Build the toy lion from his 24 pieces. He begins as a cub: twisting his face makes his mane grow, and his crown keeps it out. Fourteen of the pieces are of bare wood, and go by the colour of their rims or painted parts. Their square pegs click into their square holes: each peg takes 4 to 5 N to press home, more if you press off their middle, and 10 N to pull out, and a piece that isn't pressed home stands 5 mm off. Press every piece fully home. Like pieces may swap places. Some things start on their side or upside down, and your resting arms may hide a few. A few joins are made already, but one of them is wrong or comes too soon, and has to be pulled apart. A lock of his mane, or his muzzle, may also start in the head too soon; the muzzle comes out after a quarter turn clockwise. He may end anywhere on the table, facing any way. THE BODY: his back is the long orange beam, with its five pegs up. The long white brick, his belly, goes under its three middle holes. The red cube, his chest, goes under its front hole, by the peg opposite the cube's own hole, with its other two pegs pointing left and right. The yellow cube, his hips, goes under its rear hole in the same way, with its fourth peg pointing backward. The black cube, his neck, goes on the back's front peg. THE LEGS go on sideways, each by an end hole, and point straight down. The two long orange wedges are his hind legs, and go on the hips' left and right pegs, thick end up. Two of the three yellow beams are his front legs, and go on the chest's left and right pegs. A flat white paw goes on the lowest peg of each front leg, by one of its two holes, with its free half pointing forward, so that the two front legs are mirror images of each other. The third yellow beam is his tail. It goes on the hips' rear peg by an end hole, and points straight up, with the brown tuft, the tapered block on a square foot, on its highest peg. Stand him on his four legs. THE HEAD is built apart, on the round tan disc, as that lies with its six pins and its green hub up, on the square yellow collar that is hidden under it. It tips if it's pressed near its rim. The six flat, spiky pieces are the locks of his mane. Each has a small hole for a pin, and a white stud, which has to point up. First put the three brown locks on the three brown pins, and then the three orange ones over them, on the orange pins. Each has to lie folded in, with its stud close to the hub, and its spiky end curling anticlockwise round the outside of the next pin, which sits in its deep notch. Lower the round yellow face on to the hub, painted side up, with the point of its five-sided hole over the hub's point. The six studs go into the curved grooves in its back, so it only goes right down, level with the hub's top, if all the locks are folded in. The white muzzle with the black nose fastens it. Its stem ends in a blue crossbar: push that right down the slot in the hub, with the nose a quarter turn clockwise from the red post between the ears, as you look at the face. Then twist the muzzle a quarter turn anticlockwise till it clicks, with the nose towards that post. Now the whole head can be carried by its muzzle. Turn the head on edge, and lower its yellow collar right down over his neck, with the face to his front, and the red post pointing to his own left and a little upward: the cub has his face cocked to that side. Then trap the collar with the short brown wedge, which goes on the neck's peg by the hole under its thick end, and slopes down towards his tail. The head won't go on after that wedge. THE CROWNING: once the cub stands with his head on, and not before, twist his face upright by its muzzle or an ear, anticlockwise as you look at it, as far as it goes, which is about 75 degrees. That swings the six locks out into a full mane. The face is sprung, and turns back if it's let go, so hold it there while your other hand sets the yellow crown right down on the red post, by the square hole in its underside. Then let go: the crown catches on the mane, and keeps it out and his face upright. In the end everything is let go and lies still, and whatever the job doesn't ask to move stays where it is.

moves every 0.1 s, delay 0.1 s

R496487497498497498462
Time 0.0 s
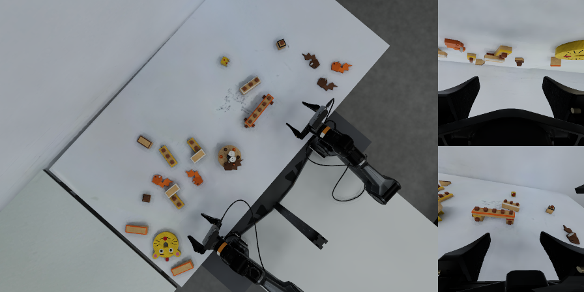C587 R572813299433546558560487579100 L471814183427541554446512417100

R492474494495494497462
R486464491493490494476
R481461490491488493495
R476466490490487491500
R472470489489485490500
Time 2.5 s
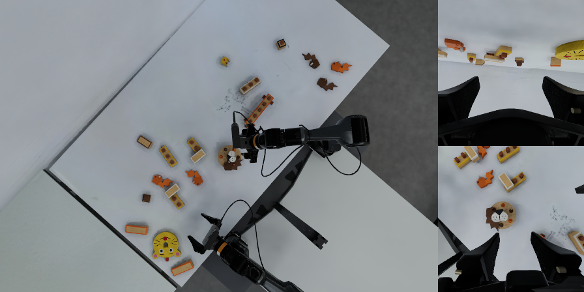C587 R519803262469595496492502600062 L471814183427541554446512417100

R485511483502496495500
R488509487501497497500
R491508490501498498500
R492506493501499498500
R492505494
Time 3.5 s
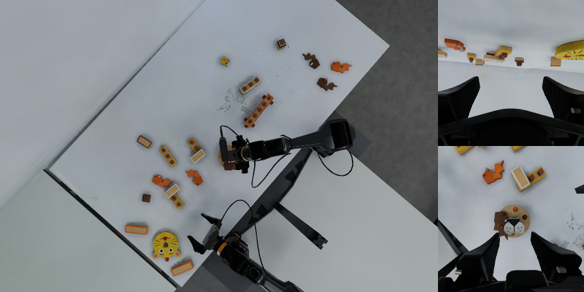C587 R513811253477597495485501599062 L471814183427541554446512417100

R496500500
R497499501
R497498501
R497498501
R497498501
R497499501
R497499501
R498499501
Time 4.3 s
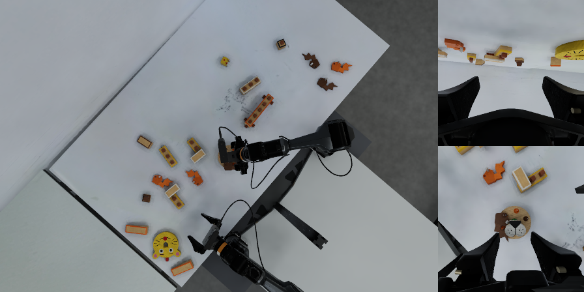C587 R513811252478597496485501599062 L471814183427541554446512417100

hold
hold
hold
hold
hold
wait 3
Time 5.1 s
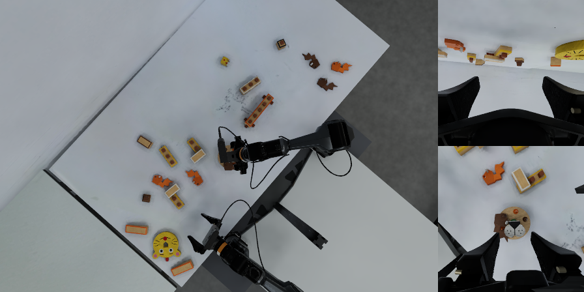C587 R512811252478597496485500599062 L471814183427541554446512417100

R499504499
R498507499
R497507500499500501500
R497508500
R497510500
R498512500499500501500
R498511500
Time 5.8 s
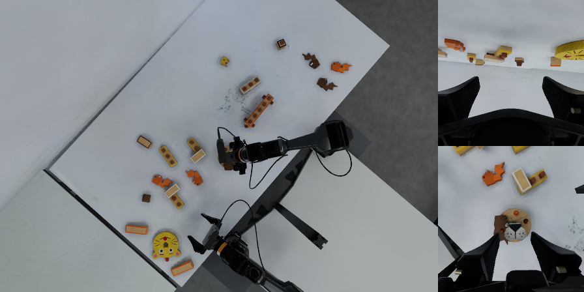C587 R511814252477597496485500599062 L471814183427541554446512417100

R498510500
R499507500
R500505501
R501504501499499500460
R501504501499499500460
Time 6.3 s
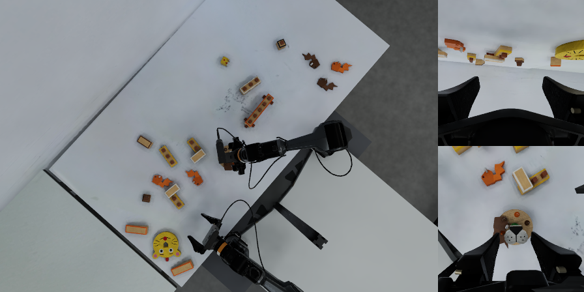C587 R510815252476597496484500599055 L471814183427541554446512417100

R501504501499499500460
R501503500499500500460
R501503500499500501460
R501503500499500501460
R501503500
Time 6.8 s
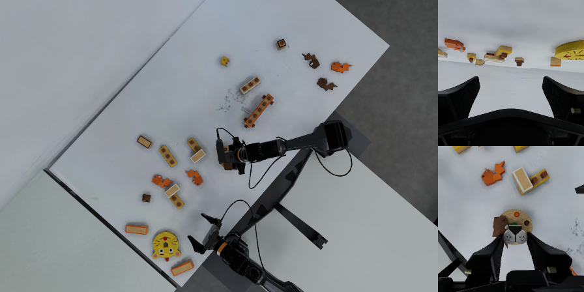C587 R510815252476597496484500599045 L471814183427541554446512417100

R501503500
R501503500
R501503500
R501503500
R501503500
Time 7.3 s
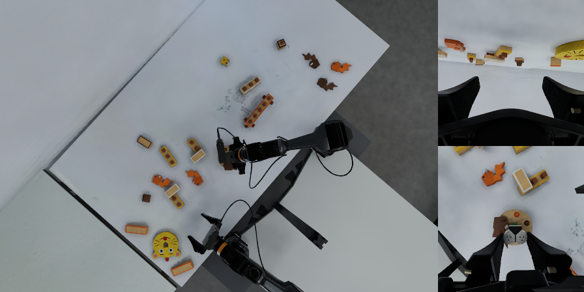C587 R510815252475597496484500599045 L471814183427541554446512417100

R501503500
R501503500
R501503500
R501490507
R501477513500501499490
R504466529501503499490
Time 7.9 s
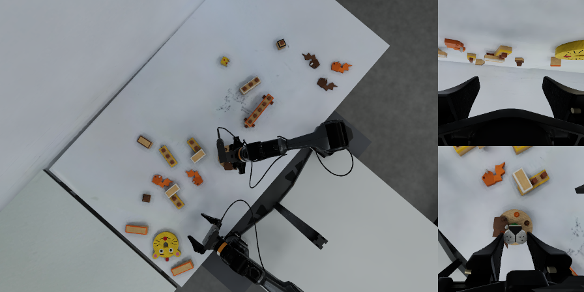C587 R511815253475597495484501599045 L471814183427541554446512417100

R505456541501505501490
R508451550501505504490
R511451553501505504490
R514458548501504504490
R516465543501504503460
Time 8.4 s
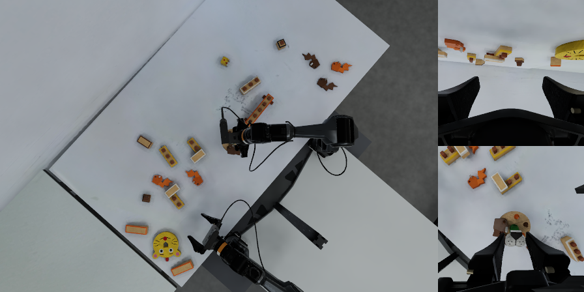C587 R513802271475597498491500600031 L471814183427541554446512417100

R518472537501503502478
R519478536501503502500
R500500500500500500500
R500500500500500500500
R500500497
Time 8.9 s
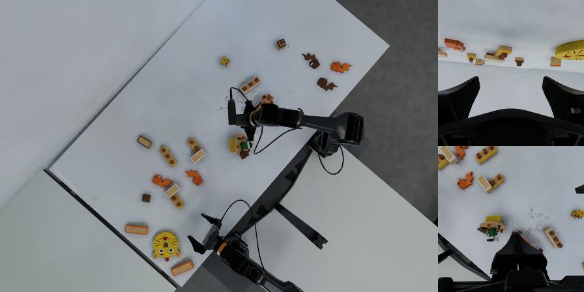C587 R517796282473596499494500600000 L471814183427541554446512417100

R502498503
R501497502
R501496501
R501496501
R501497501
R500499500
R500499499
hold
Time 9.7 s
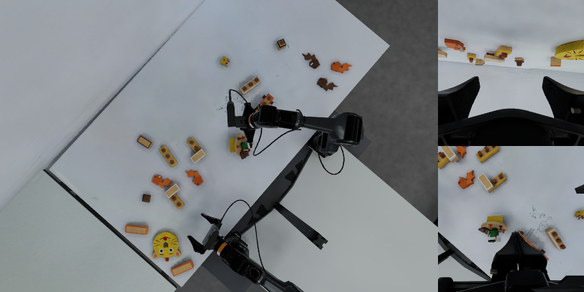C587 R517797282474596499495500600000 L471814183427541554446512417100

R500498500
R500497500
R500497500
R500497500
R500497500
R500497500
R500497500
R500497500
R500497500
R500497500
R500498500
hold
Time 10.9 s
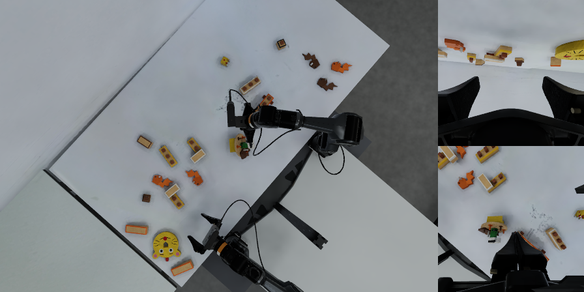C587 R517797282473596499495500600000 L471814183427541554446512417100

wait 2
R510501489506498501540
R519504479511496503540
R517505483510497503540
R517512485510496505534
R518518483511494507521
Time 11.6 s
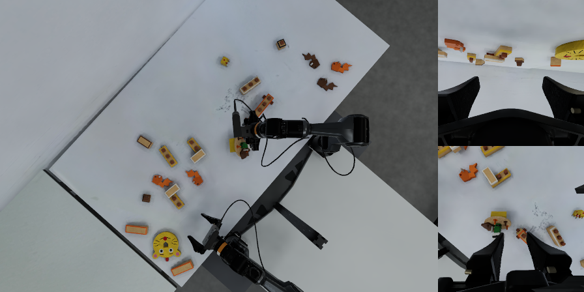C587 R523799276471595508491489599057 L471814183427541554446512417100

R517519482510493507508
R515521483508492507500
R513521486506492507500
R512521487505493507500
R509517489504494506500
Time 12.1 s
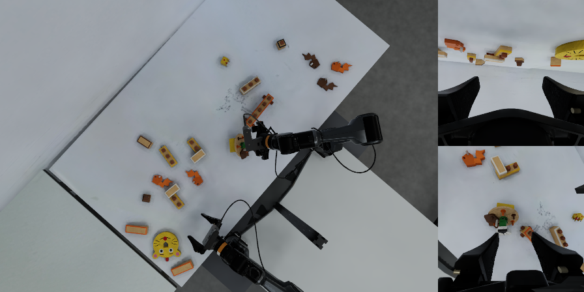C587 R530807269463592514482478596065 L471814183427541554446512417100

R506515492503495505500
R503513494502496504500
R502512495501496503500
R502510496501497502500
R502509497501497502500
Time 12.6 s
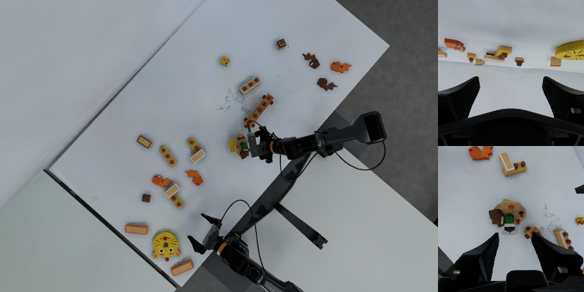C587 R533812266457589515478474594065 L471814183427541554446512417100

R502509497501497502500
R503510497501497502500
R503509497500497501500
R502506498
R501503499
